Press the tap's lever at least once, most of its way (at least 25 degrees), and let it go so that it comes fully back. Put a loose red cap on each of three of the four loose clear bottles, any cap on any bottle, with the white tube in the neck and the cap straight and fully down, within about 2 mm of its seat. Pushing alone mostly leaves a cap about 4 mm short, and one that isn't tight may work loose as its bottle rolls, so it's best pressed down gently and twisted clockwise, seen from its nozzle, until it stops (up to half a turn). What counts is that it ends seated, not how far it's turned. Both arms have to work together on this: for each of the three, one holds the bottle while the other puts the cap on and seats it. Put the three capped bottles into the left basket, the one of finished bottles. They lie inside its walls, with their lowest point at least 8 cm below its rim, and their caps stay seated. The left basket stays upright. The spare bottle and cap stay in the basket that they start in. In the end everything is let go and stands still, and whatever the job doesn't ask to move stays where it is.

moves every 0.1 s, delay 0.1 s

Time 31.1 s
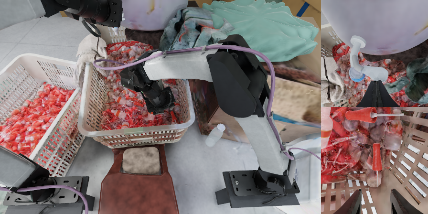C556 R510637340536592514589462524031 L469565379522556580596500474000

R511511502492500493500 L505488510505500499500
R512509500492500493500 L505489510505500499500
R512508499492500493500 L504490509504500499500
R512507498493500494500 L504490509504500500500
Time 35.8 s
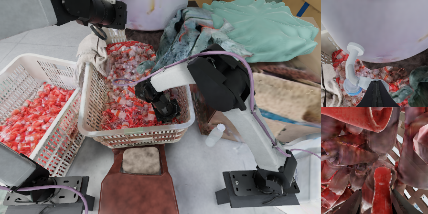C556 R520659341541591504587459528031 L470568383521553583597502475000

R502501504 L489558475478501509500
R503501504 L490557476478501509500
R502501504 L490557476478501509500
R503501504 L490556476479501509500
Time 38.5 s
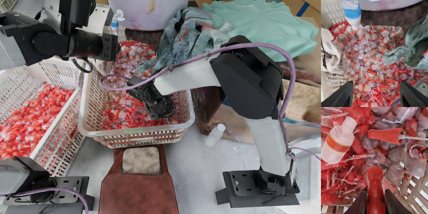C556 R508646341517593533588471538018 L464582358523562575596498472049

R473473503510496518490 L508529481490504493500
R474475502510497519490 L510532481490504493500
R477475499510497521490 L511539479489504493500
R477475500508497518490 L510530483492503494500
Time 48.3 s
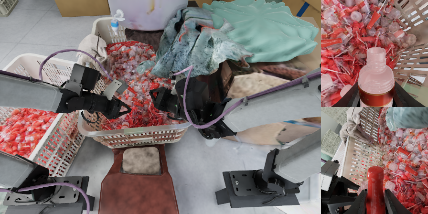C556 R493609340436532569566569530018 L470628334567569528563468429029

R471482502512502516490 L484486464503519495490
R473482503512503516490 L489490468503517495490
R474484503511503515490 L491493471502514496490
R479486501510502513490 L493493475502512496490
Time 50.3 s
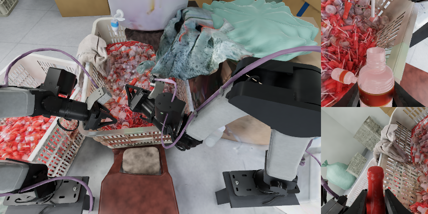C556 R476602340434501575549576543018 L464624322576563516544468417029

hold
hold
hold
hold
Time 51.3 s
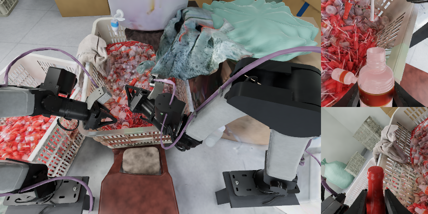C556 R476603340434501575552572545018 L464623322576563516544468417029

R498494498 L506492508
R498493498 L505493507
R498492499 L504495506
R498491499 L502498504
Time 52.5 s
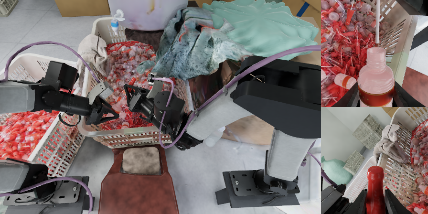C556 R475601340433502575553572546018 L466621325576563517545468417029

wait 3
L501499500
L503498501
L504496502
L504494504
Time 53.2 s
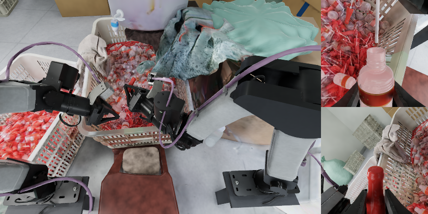C556 R475601340433502574553572546018 L466621324576564516545468417029

L504492506
L505492507
R497506497498499501490 L504494505
R493511494496498502490 L502497503
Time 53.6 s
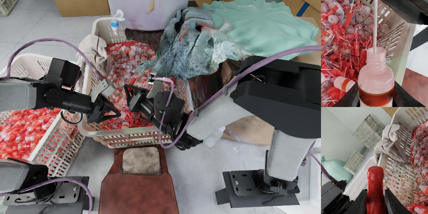C556 R475601340433502574553572546018 L468619326576563516545468416029

R490515490496498502490 L500498501
R488519488497498501490
R491518490
R494515493
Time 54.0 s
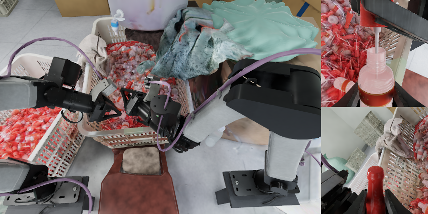C556 R471605337431503572551572546018 L468619326576564516545468417029

R496510495 L500499501
R496510496499502502490 L500499502
R497511496499502502490
R497512496498502501490 L500499501
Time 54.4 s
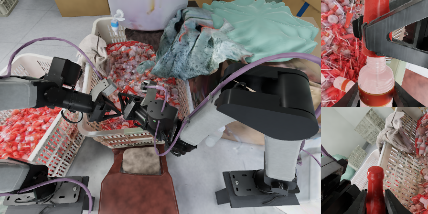C556 R470606336431503572551573546018 L468619326575564516545467417029

R496513494 L501498502
R496512493 L501498502
R497511494 L501497502
R497511494 L501497502
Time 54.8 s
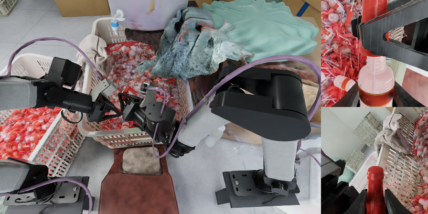C556 R470607336433502574552573545018 L467619326575564516546467417029

R497510494 L501497502
R496510493 L501498501
R496510493 L501498501
R496509494 L501498501
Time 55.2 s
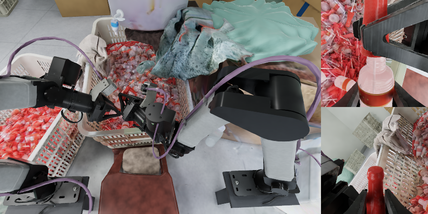C556 R470608335433503574551573544018 L467619326575564517546468417029

R498505497
R500503499
R500504499
R500503499
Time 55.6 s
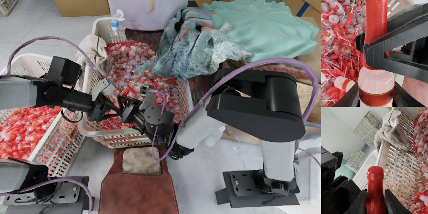C556 R469609334432503574551574544018 L468619326575564516546468417029

R500503499
R500503499
R500503499
R500503499
R500503499
R500503499
R500503499
R500503499
R500503499
R500503500
R500503499
R500502499
R500502500
R500502500
R500502499
R500502500500500499531
R500501500500500499531
R500500500500496497525 L501500499
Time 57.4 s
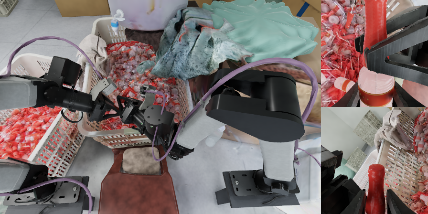C556 R469610334431504573551574544046 L468618327576563517545468416029

R502494502501493497500 L499503497
R502494501500487494500 L499503497
R502493500500482490500 L499503496
R501490499500479489500 L500504496
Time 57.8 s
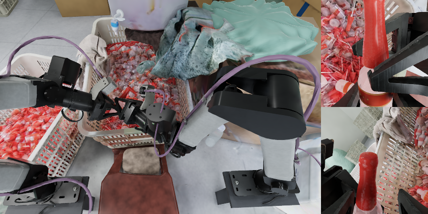C556 R469612334424510564550572548047 L468618327576562517544469416029

R501490497500478489500 L499504496
R502489498501478489500 L499504495
R503489498501478490500 L498505495
R503488500501478490500 L498505495
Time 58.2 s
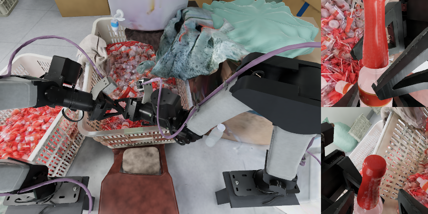C556 R469612332413522544546567558047 L469618327577562517544469415029

R502487501501478490500 L498506495
R502487502502478489500 L498506495
R503487502502478489500 L498505495
R504486503503478490500 L498505495
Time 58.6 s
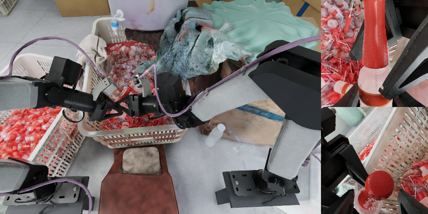C556 R469613331408534520539564566047 L469618326577562516544468416029

R505485503503479490500 L498504496
R506485502503479490500 L498505495
R506486503503479490500 L498505495
R506486503503478490500 L498506495
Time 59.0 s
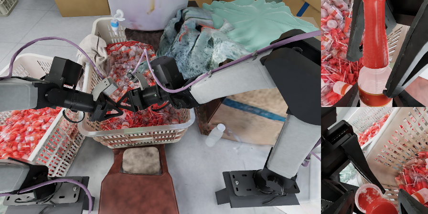C556 R469612330411545498530562573047 L469618326577562517544469416029

R506489503503478489500 L498507495498499502490
R508497502502477488500 L498507495498499502490
R510502500501477486500 L497507495498499503490
R512503499500477486500 L498507495498499503490
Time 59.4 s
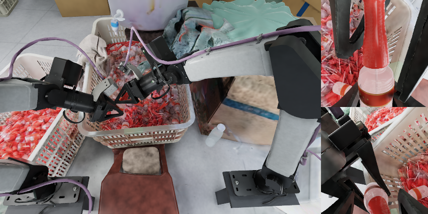C556 R468609331418553478517559579047 L470618326577561517543469415029

R514501498500478486500 L498506496498499503490
R515500497500477486500 L497505497498498502490
R517500497500477486500 L498504498
R518500497499477486500 L498504497
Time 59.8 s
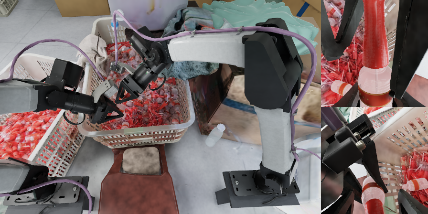C556 R468610331433562460505558581047 L469619325576563517544468416029

R520500496499477485500 L499503498
R520498495499483489500 L500502499
R520497494500490492500
R520497494500495494500
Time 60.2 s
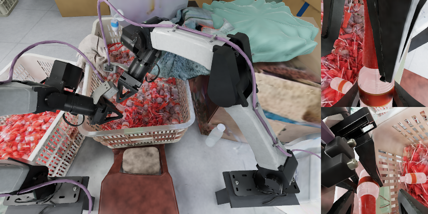C556 R470611331447566447495559580047 L469620324576563517545468417029

R514496500502498496500
R510496504503499497500
R507495506504500498500
R505495506504500499500
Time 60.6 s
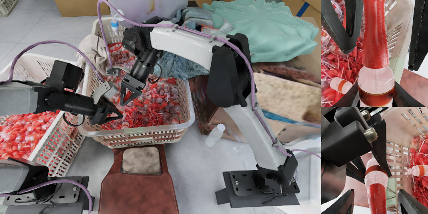C556 R472611329451567445495561579047 L469620324576563517545468417029

R503496506503501499500
R502496505
R500496504
R500496503
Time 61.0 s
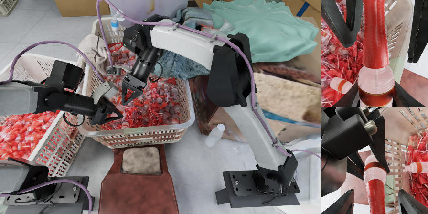C556 R473611330451569446496559580047 L469620324576563517545468417029

R499497501
R499496501
R499497500
R499497500
R500498500
R500498500
R500498500
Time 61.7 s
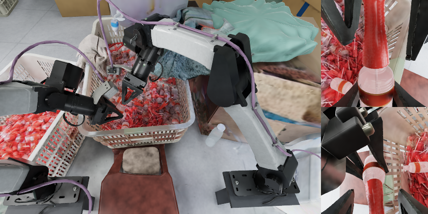C556 R473610330451569447496559581047 L469620324576563517545468417029

R500498500
hold
hold
hold
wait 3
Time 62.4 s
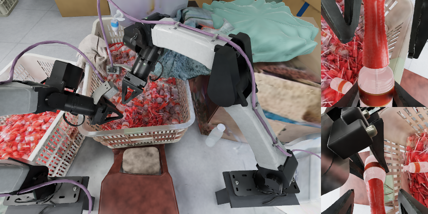C556 R473610330451569447496559581047 L469620324576563517545468417029

hold
R500501499509488510490
R500501499517476519490
R500501500524465526494
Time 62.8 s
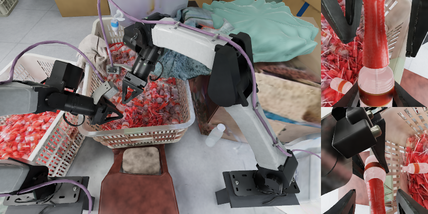C556 R473610330451569447487554583038 L469620324576563517545468417029

R499500500529460531500
R499501500530457533500
R499502500531456533500
R500502499523467524500
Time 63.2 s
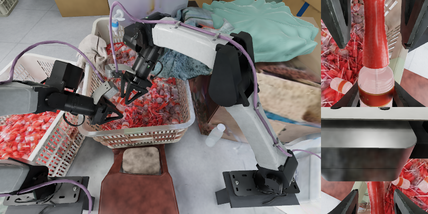C556 R473609330451569447444521580038 L469620324576563517545468417029

R500502499514479515500
R500502499507489508500
R499502499504494504500
R499502499502496502500
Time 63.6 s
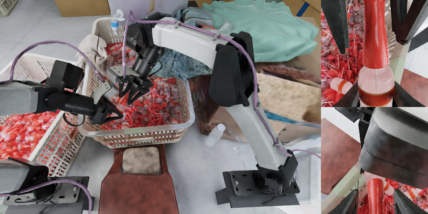C556 R473610330451569447430504571038 L469620324576563517545468417029

R500502499501497501500
R500502499
R500502499
R500503499
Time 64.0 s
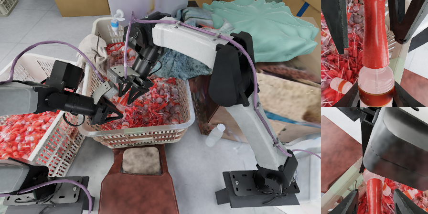C556 R473609331450569448428501569038 L469620324576563517545468417029

R501504499
R501505498
R501506498
R500506499
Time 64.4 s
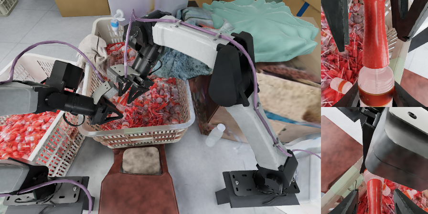C556 R473608331451569448428501569038 L469620324576563517545468417029

R500506499
R500506500
R500505500
R500504500
hold
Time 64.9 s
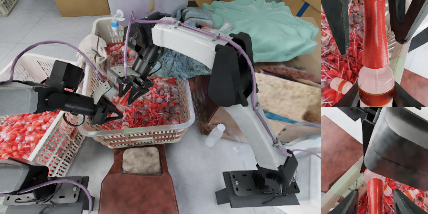C556 R473610330451569447428502569038 L469620324576563517545468417029

hold
hold
R501500500500500499482
R502500499500498498482
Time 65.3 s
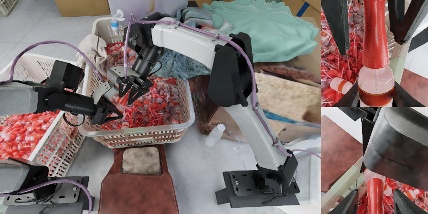C556 R473610330451569447428502569030 L469620324576563517545468417029

R502500499500499498478
R502500499500499498487
R502500500500499499491
R502500500501499499491
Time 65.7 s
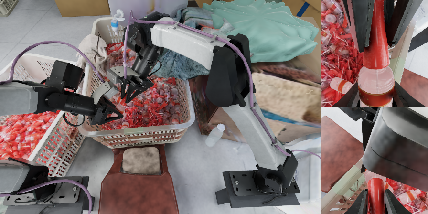C556 R474610330452569446428504569017 L469620324575563517545468417029

R502500500501499499491
R500502498
R499504497
R497506495
R496509494
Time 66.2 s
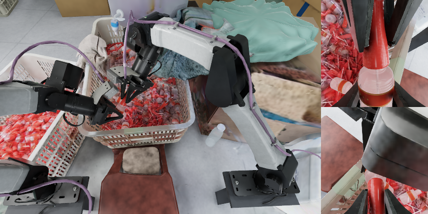C556 R473610330453569446428505569017 L469620324575564516545468417029

R495509493 L501498501
R495507494 L501495504
R496504496493513490490 L503492506504501499490
R497502497485526479490 L504491507505501498490
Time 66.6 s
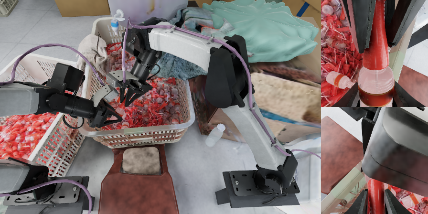C556 R473613329453569445429508570017 L468622322574566514547465419029

R497501497478536471490 L504490508505501498490
R497501498474541467490 L504490508505501498490
R497501498472544465490 L504490507505501498490
R498501497471545464490 L504490508505501498490
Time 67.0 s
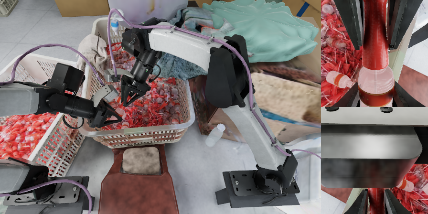C556 R472612329452569445465542583017 L468622322574566514547465419029

R497501497471546463490 L504491507505501498490
R498501497471546463490 L503491506504501498490
R497501498471546463490 L503492506504501498490
R498501497471546463490 L502493505504501498490
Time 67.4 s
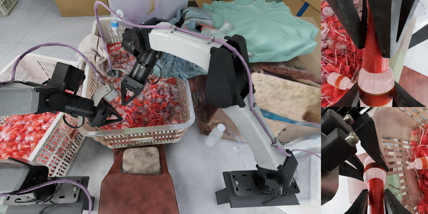C556 R472612329452569445520569569017 L469622323574565515546466418029

R497502497471547463490 L502494504503500498490
R497503497470547462490 L502494504503500498490
R497503497470547462490 L501495504
R496504497470547462490 L501496503
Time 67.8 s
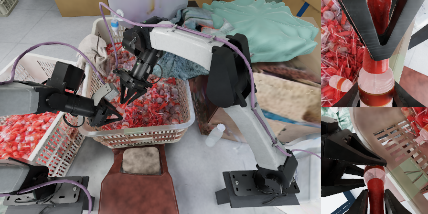C556 R472611329451568446566569528017 L469621323575565516545469416029

R496505496470547461490 L501497503
R496506496470547461490 L500497502
R496506496470547460490 L500498502
R500500500500500500490 L500498502
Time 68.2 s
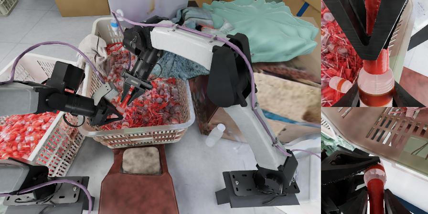C556 R472611330451569446587545478018 L469620323575564515545467417030

R500500500500500500490 L499499502
R500500499503496503490 L499499503
R499503498
R499504497 L499502499
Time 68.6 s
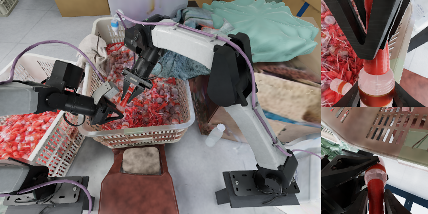C556 R472610330450568446586545477017 L470620324576563516544469416029

R499504497 L499502499
R499503497501499499517 L499502499
R499503498501499499517 L499502499
R502500500501499499514 L492512491
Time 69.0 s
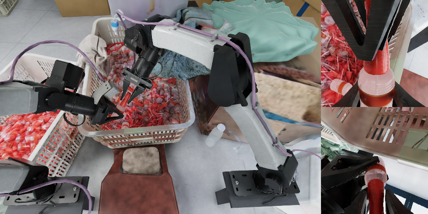C556 R472610330450568446586545477032 L471616327578560520543472414029

R504496504 L481534473492499504490
R507494506 L471534472489496506490
R508492509 L464530474485493508490
R512492511507497498500 L454525478479487511490
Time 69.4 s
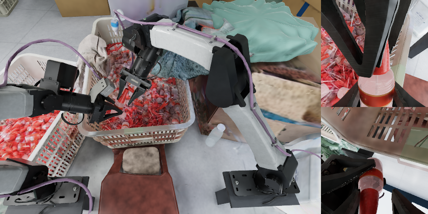C556 R470608330449567446585548480034 L468615326580555523542476412029

R519496513512496496500 L444527478473481515490
R525502511510497493500 L451532477472482515490
R533508512513496488500 L444536478469478517490
R542508514517495484500 L437536480468475519490
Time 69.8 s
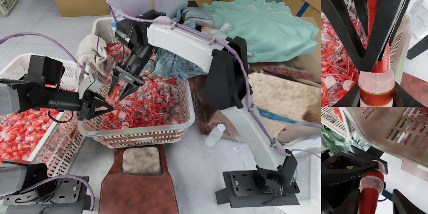C556 R464605331444566450579560490035 L461612326579557524546471416029

R545507514515497482500 L441535483470476519490
R551507513516496479500 L436536484470474520490
R557510514517496476500 L430537486470472522490
R551511512514497478500 L443532484473477518490
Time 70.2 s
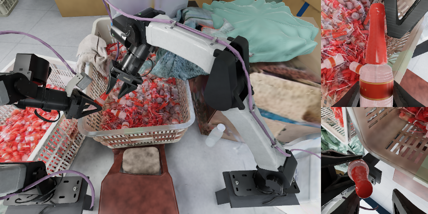C556 R470609334453578459585553504035 L445613330566567534568468434029

R528502512517492490500 L457531474471484513490
R513495511521488496500 L460535467467484510490
R506490510519488500500 L465534467469486508490
R503490510520487501500 L465533467469486507490
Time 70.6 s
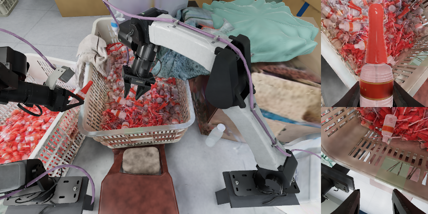C556 R477614336467588467590540516035 L431614333552576539581469451029

R502491513521486501500 L464533466469486506490
R501490514519488502500 L469532466470487505490
R499492516520487502500 L468533466470486505490
R498495518521486502500 L468534466470486504490
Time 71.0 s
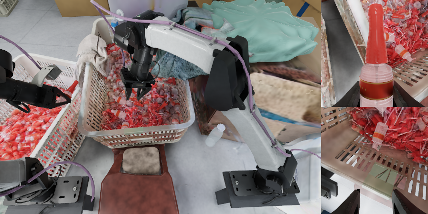C556 R478617337474593474589534532035 L420616335543582538589471464029

R498495517519487502500 L471533466470486503490
R497497519520486502500 L470534466469485503490
R496498521521485501500 L470535466469484502490
R496497520519487502500 L474534465470485501490
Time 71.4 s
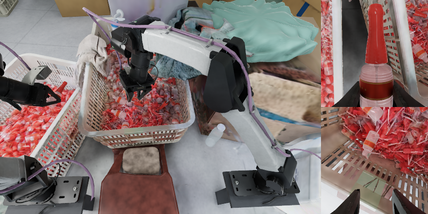C556 R479622340481597484585525547035 L408619337532587536594473481029

R495500522520486501500 L473537465470484501490
R495505523520485500500 L473538466470483501490
R495502523519487501500 L476536466471485500490
R494506524519486500500 L474539466471484500490
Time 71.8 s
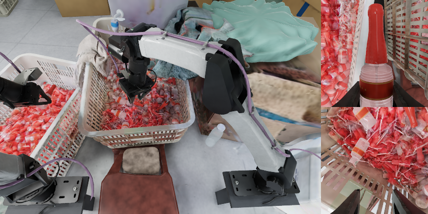C556 R479627343486599494578515561035 L397625338524592530597475498029

R495511526519485499500 L474540467471483500490
R494509526518486500500 L477539467472484500490
R494515527518486499500 L477542467472483500490
R495521528518485498500 L477543466471482500490
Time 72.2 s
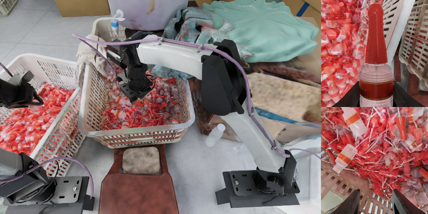C556 R480632347490599504570504572035 L386630340517595525597479514029

R495521527517486498500 L481542466472483499490
R495526528517486497500 L482546465472482498490
R495531530518485496500 L483547465472482498490
R495529528517487496500 L486546464472483498490
